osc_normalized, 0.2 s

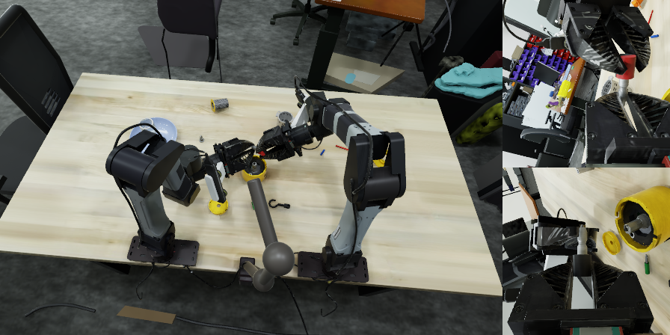R 290 -14 153, -18 86 -48, -6 -50 -86, 22. L 304 18 137, 53 -85 -1, -39 -23 -89, 11. Camera -170 -8 846, 50 3 -87, 9 -100 2

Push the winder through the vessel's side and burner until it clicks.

[0.000, 0.000, 0.000, -0.004, 0.000, -0.001, 0.65, 0.000, 0.000, 0.000, 0.000, 0.000, 0.000, 0.83]
